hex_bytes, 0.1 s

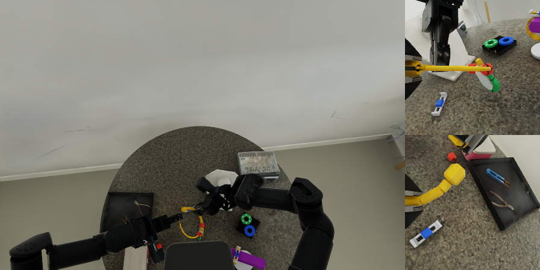R -15 1281 317, -67 73 -13, 26 39 88, 12. L -94 1219 274, 68 61 41, -65 76 -6, 20. Camera 1388, 1 88 48, 100 -1 0

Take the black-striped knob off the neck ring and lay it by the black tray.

8077F680280E8067FEFFF7EC7FF800800800800FFF
